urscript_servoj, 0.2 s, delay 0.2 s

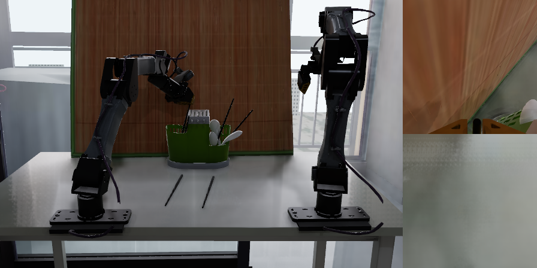R joints -13 77 97 -84 -7 -11, 272 -354 296, 44 2 -90, 0 -100 -2, 93. L joints -16 132 130 -44 35 10, 541 54 215, 40 -71 -59, -72 -64 28, 5. Camera -950 37 483, 97 -1 -26, -2 -100 0
servoj([-0.2322, 1.3490, 1.6851, -1.4621, -0.1200, -0.1996]) # right
rq_move(0) # right
servoj([-0.2806, 2.3038, 2.2757, -0.7605, 0.6048, 0.1670]) # left
rq_move(241) # left

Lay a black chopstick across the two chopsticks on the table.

servoj([-0.3210, 2.2645, 2.4874, -0.8111, 0.3381, -0.0076]) # left
rq_move(255) # left
